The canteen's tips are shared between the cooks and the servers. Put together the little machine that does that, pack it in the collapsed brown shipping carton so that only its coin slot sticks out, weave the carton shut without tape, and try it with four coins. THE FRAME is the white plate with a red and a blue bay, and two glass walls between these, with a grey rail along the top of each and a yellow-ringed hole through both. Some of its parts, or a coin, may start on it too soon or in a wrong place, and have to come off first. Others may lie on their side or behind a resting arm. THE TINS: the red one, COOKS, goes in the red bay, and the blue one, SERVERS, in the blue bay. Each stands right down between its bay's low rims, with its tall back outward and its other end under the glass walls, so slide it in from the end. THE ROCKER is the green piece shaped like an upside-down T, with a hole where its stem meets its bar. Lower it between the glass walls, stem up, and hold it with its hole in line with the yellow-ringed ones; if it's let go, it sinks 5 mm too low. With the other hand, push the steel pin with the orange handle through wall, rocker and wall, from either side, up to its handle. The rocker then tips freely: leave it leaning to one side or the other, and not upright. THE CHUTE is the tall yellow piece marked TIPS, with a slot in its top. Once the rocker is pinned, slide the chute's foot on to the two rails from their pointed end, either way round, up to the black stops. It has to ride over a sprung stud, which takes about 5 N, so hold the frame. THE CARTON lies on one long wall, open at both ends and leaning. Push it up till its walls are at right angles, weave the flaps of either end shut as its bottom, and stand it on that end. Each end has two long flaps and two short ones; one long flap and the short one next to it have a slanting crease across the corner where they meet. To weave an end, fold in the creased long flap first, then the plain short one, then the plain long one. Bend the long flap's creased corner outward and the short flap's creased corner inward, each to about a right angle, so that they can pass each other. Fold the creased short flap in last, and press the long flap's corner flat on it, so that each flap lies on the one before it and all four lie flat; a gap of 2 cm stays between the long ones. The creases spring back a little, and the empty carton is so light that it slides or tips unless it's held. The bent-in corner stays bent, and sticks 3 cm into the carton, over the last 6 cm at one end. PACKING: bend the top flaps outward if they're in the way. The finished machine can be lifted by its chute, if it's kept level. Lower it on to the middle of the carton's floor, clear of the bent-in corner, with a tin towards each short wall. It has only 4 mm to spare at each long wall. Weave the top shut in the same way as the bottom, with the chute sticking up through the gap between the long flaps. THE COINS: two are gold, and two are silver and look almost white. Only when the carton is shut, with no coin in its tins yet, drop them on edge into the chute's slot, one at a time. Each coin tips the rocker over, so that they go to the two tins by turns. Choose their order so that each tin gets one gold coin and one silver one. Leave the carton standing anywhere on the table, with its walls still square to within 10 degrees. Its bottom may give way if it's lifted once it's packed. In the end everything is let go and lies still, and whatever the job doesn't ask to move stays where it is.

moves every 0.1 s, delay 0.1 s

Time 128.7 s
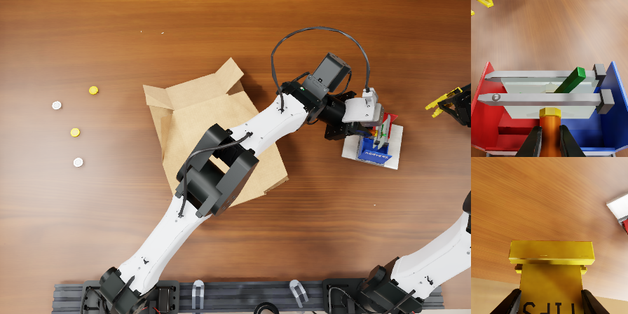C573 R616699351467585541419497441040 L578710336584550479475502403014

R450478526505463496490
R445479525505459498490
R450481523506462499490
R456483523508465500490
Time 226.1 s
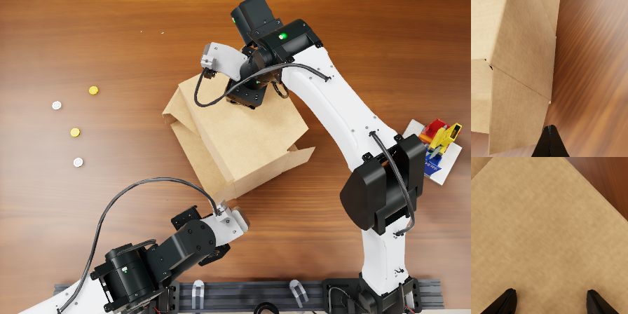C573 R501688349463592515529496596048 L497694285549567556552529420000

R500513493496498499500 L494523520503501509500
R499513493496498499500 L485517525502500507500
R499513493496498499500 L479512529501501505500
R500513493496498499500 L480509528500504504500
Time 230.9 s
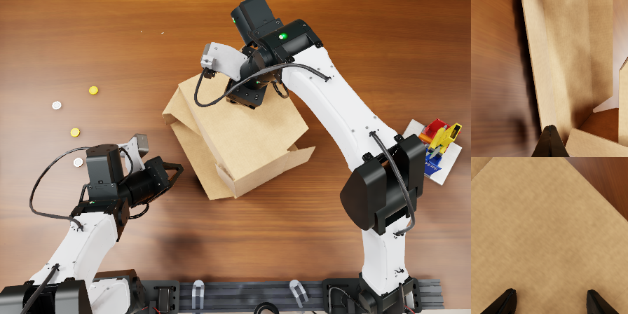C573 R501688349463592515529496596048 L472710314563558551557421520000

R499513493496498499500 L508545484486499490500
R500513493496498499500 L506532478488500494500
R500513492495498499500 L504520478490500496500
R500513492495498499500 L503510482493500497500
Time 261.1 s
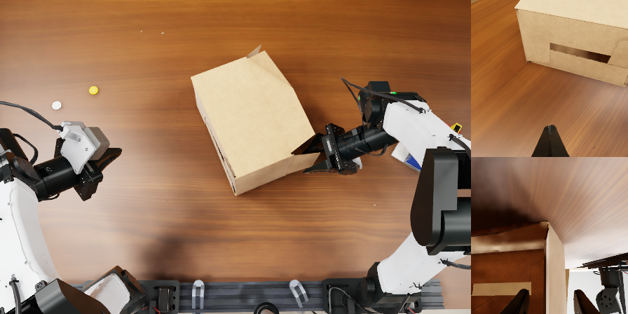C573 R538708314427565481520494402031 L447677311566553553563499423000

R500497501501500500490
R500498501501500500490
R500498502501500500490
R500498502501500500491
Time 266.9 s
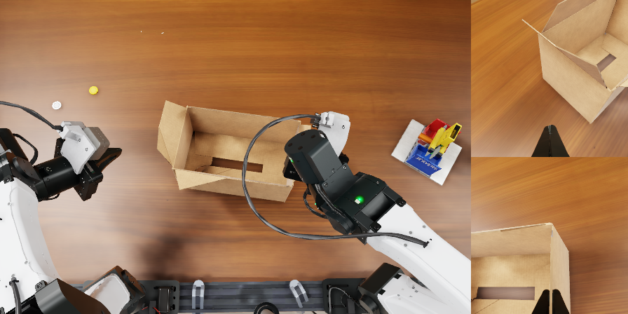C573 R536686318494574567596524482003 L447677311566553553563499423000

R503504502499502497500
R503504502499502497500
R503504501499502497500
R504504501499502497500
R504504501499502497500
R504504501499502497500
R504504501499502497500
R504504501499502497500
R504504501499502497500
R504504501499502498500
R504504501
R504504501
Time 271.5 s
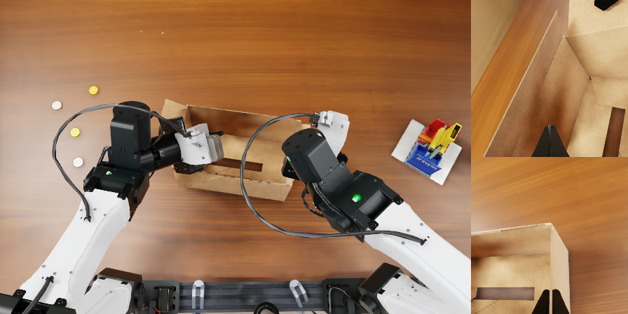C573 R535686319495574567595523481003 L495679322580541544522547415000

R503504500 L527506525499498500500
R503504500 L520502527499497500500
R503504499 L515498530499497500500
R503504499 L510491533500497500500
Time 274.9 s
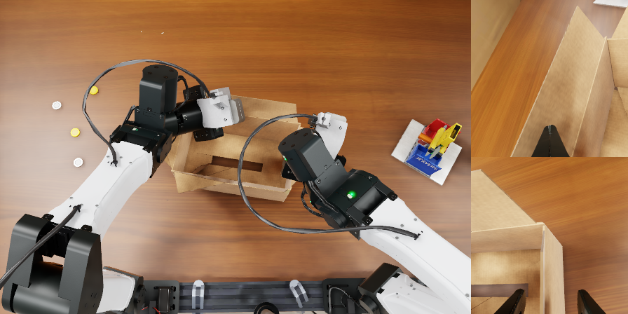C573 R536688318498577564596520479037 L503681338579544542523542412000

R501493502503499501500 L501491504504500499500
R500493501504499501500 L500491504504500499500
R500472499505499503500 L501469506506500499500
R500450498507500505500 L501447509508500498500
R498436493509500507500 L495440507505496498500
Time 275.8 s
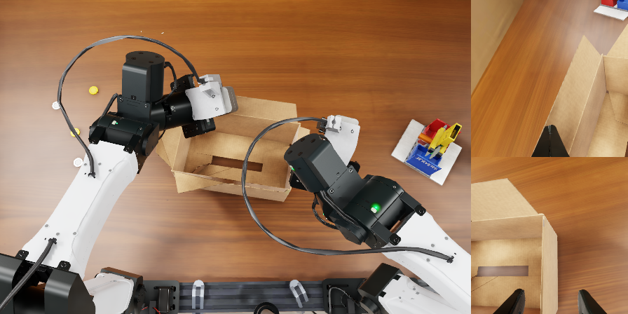C573 R538677311498578562597517481037 L499668335577548542526536410000

R518413503520505514500 L448468494482470501500
R523411507520505514500 L446478493480468502500
R526413506519505511500 L446486492479467502500
R525417506518504509500 L446492492478466502500
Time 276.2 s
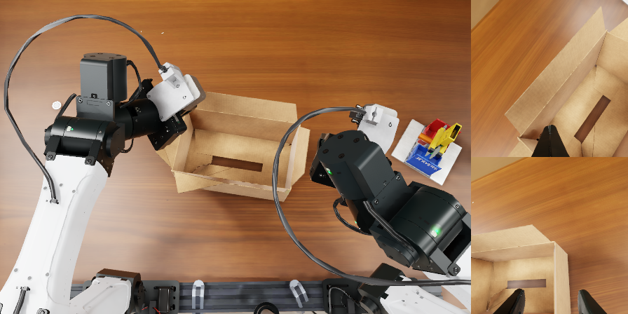C573 R543652311494568573593530479037 L480663327561565545553509416000

R524421506517503508500 L445495491478465503500
R533432505516504505505 L445497491479465503500
R539442505514505501505 L445500491479465503500
R553458504512508495506 L447507491480466503500
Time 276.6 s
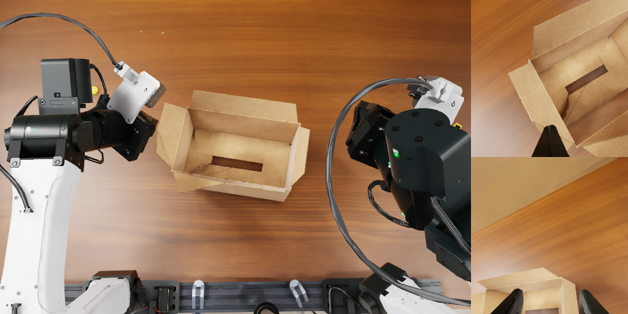C573 R553631315498556583589539476041 L463664320544580541579487440000

R562466504512510491500 L449513492480467504500
R567483504509510487505 L458517496484472504500
R567496502505509484500 L465515500488477504500
R560520502497506484500 L479519505492484503500
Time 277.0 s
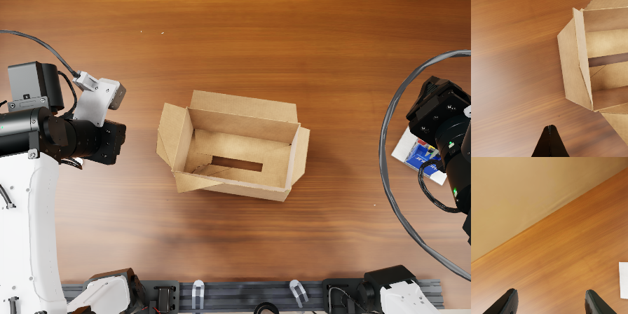C573 R573625319517550585586536463047 L451668315532588534593479469000

R552533504493504485500 L490525508494490503500
R539546503490500489500 L495522507496494502500
R529553501489498492500 L496515504496496502500
R521558500488496496500 L497507503498497502500
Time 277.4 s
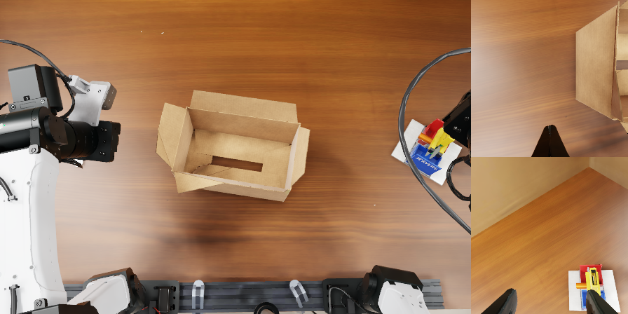C573 R598641321537556574582518446048 L446673316527591533596478482000

R517559500488496498500 L497506504499498502500
R515560502488496499500 L497505504
R516563503487496500500 L497505504
R516560503488497500500 L497504504
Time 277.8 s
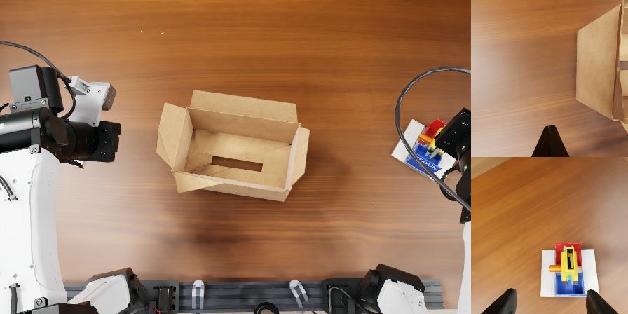C573 R605665320537569562582507443048 L446674316526591533596478483000

R516557503489498500500 L497504504
R514544509494497499500 L498504504
R514535515497497499500 L498504504
R508515512501497499500 L497504504
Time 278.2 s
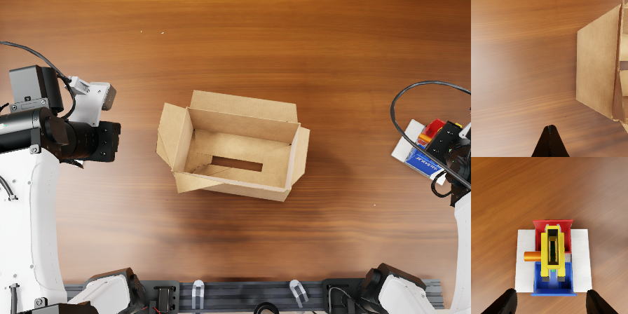C573 R611687322536578551582500442048 L446674316526591533596478483000

R503503506502497499500 L497504504
R501492504504497498500 L497504504
R501490505505498498500 L498504504
R500490504505498499500 L498504504
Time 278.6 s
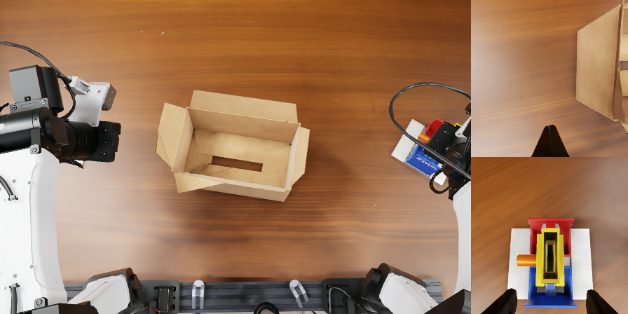C573 R612692323536579549582498443048 L446674316526591533596478483000

R500490504505498499500 L497504504
R500491504505498499500 L497504504
R500491504504498499500 L497504504
R500491504504498499500 L498504504
R501490504505498499500 L498504504
R501490504505498499500 L498504504
R500490504504498499500 L497504504
R500490504504498499500 L497504504
R500490504504498499500 L498504503
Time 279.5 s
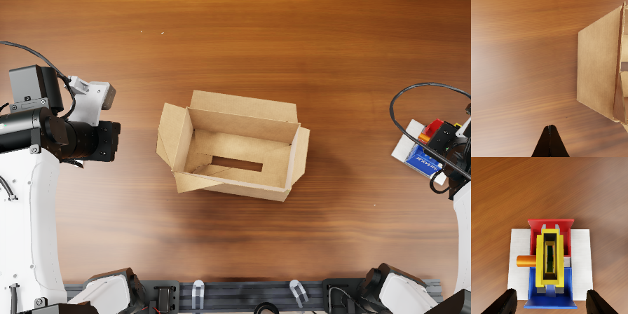C573 R612692323536579549582498443048 L446674316526591533596478484000

R500490504504498499500 L498504503
R500490504504498499500 L498504503
R504498509505498498500 L498504503
R507503513505498498500 L498504503
R507510513 L499504503
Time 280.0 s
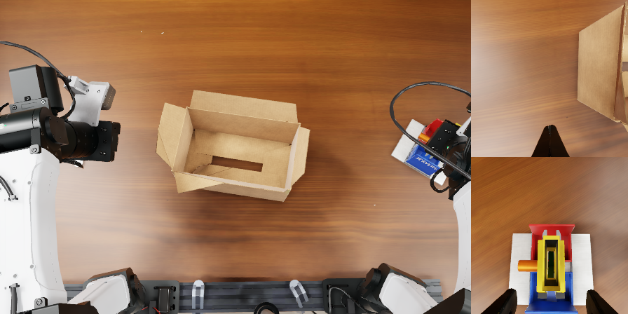C573 R613691325537577552582499443048 L446674316526591533596479484000

R504509507 L499504502
R504506507501498500495 L500502501
R504503507502499500495
R504504508
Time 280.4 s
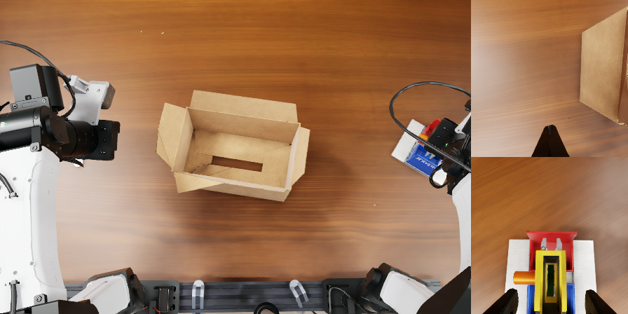C573 R615695327536578551582499443046 L445675316525591533597479484000

R504502508503499500500
R504501507503499499500
R504502506503499499500
R503503506
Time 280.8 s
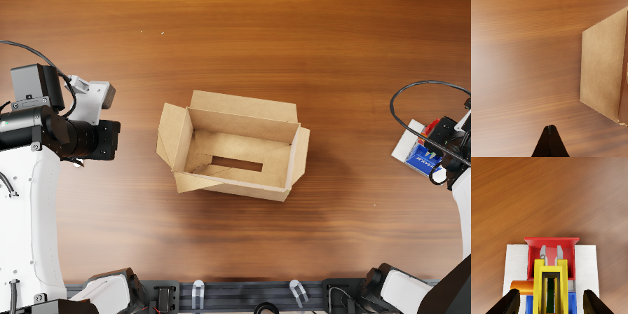C573 R616698329536578551582499443044 L445675317525591532597480485000

R503501505
R502499503
R501496503
R501495503
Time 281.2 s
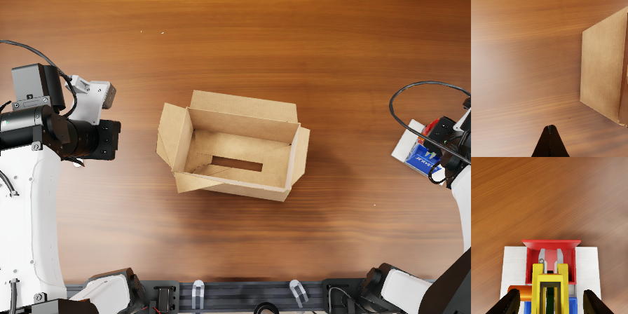C573 R617700330536578551582499443044 L445675317524591532597480484000

R500495503
R500495503
R500495503
R500495503
R500495503
R500496502
R500497501
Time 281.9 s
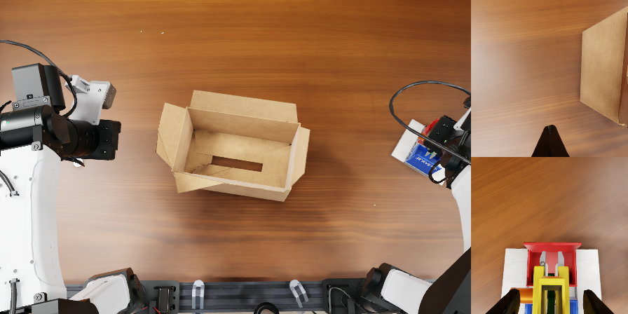C573 R617699330536577552583499444044 L445675317524591532597480484000

R500497500
R501497500
R501497500
R501497500
R500497500
R500497500
R501496500
R501496500
R501496500
R500496500
R500496500
R501496500
R500496500
R500496500
R500496500
R500496500
R500496500
R500496500
R500497500
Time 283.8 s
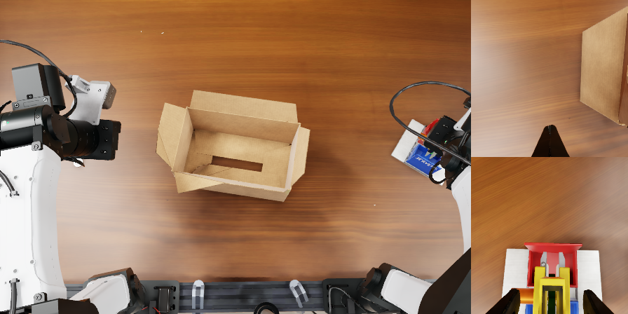C573 R617699330536577553583499444044 L445675317524591532597480484000

hold
hold
hold
R500500500500500500460
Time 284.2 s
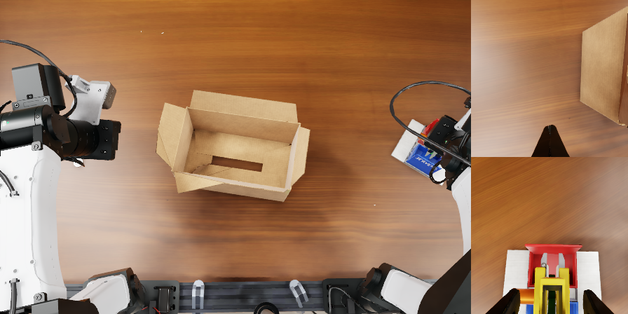C573 R617699330536577553583499444044 L445675317524591532597480484000

R500500500500500500460
R500500500500500500480
R500500500500500501488
R500500500500500501488
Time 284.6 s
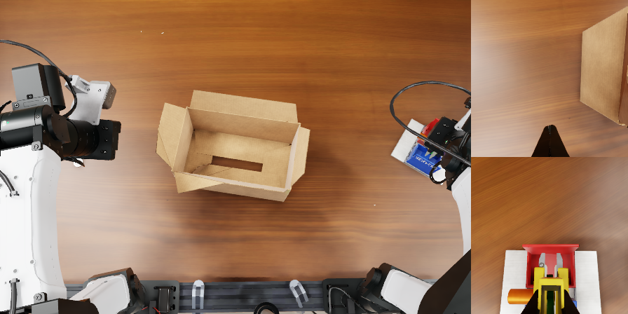C573 R617699330536577553583499444013 L445675317524591532597480484000

R500500500500500500488
R501474504503500499490
R503447507507500497490
R496432509508496496490
R491421514511492495490
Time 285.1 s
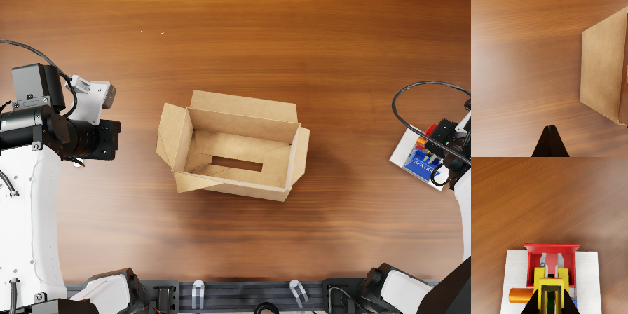C573 R616696327534580550583499444013 L445675317524591532597480484000

R479417514512486494490
R468421512511481495490
R460426511509477496490
R459429510509476497490
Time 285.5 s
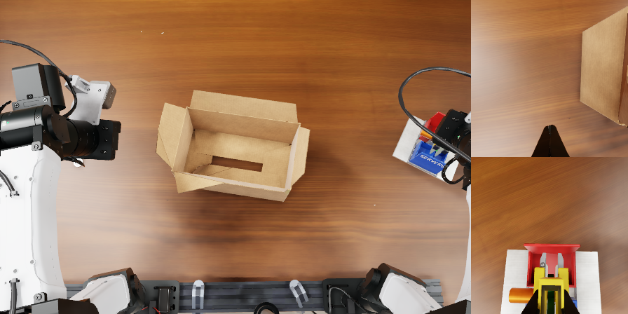C573 R609679327529578555589499455013 L445675317524591532597480484000

R458432509508476497490
R458434508507476497490
R456438509506475498490
R456441510506475499490
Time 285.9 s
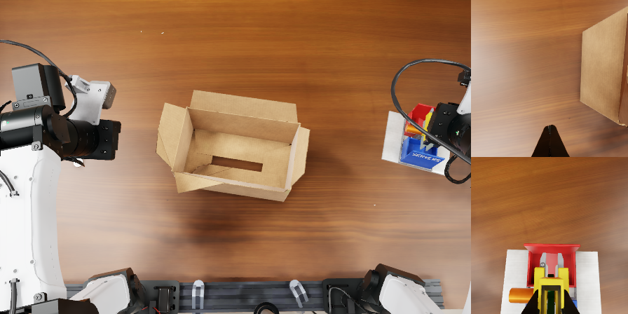C573 R595665326514580559597500477013 L445675317524591532597480484000

R454444510506474499490
R452447509505473500490
R447453507506471500490
R442458506507469501490
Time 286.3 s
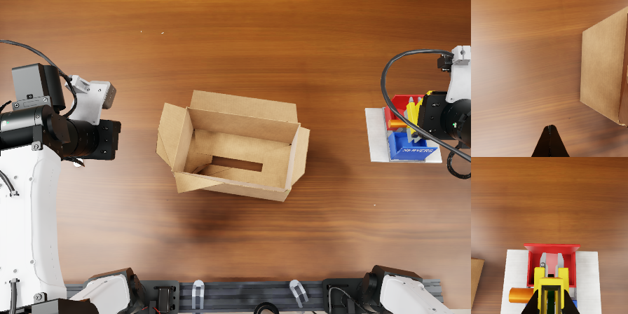C573 R582653325500581559600500499013 L445675317524591532597480484000

R439470504507467501490
R437479503506467502490
R437484502505467502490
R436484500504467502490
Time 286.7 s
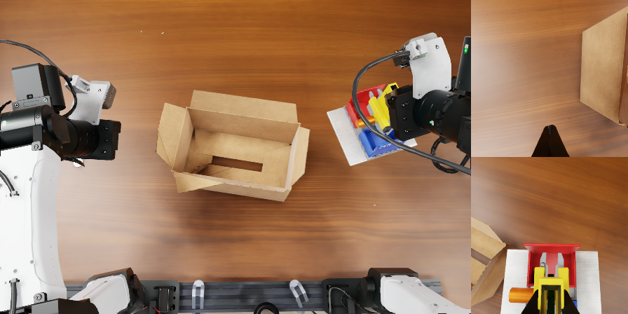C573 R562646325478580557594501535013 L445675317524591532597480484000

R436483500505466502490
R435483499506466503490
R435483498506466504490
R435483497505466504490
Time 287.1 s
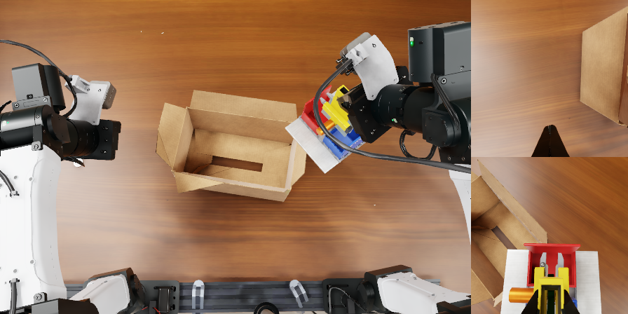C573 R542646324461580546576501564013 L445675317524591532597480484000

R434483496504466504490
R434484496504466504490
R434484495505466505490
R434484494505466506490
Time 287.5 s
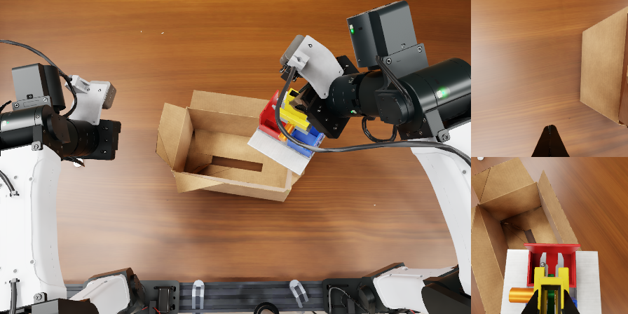C573 R523646323448580529551502586013 L445675317524591532597480484000

R441483494504469506490
R447484494504472506490
R464485496504481507490
R478485497504488507490
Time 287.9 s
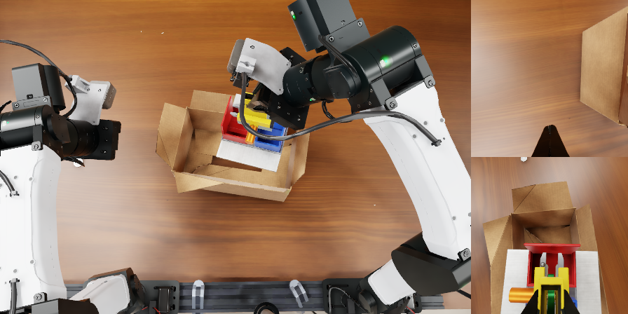C573 R507646322442580513525502597013 L445675317524591532597480484000

R488494497503493506490
R490504497503495506490
R491515496501496505490
R495518491500496504490
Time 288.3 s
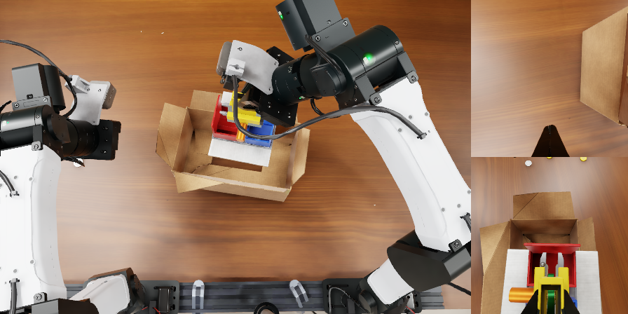C573 R504648323440579512520500598013 L445675317524591532597480484000

R495512490502496506490
R495507491503497507490
R496497490502497506490
R495489491502497506490
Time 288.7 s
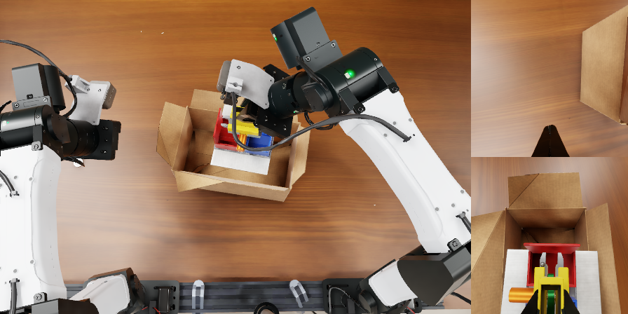C573 R504661322441580510519502598013 L445675317524591532597480484000

R494483493503497506490
R494481494503497506490
R494482494503497506490
R494482494503497506490
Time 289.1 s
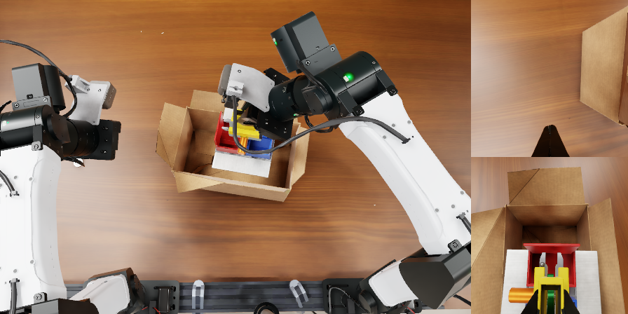C573 R504662322441580510519502598013 L445675317524591532597480484000

R494482494503497506490
R494482494503497506490
R494482494503497506490
R494482494503497506490
R494483495502497506490
R495488496501498504490
R495493498501498503490
